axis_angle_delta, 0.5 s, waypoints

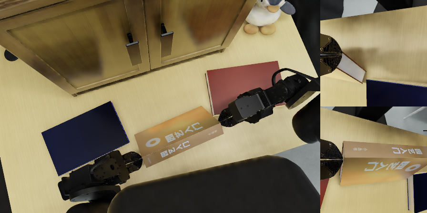R 196 -200 132, -5 48 -87, 100 10 0, 0. L 162 84 130, 4 -43 -90, 99 11 -1, 0. Camera 147 16 969, 17 -5 -98, -30 -95 0

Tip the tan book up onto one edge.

right position: 4.4 1.1 1.1; rotation: 0.99 0.10 0.03 3.9
left position: 5.0 0.1 1.2; rotation: -0.97 -0.26 -0.04 2.2
